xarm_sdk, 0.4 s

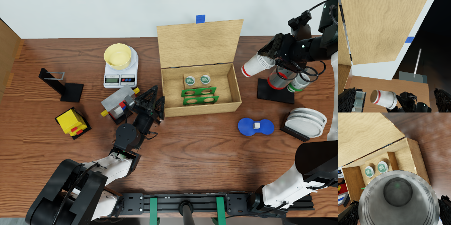R 438 -258 280, 44 37 -82, -16 -86 -48, 66. L 350 86 205, 89 -45 7, 4 23 97, 71. Camera 64 34 799, 35 3 -94, 1 -100 -3
right.set_servo_cartesian([437.9, -257.9, 280.2, -149.6, -18.4, -21.1])
right.set_gripper_position(624)
left.set_servo_cartesian([350.3, 86.2, 205.1, 85.7, 13.1, 62.4])
left.set_gripper_position(673)

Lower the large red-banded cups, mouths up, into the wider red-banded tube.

right.set_servo_cartesian([455.8, -373.8, 283.5, -179.5, -29.8, -16.0])
right.set_gripper_position(575)
left.set_servo_cartesian([347.2, 87.2, 205.2, 85.6, 13.1, 62.4])
left.set_gripper_position(675)
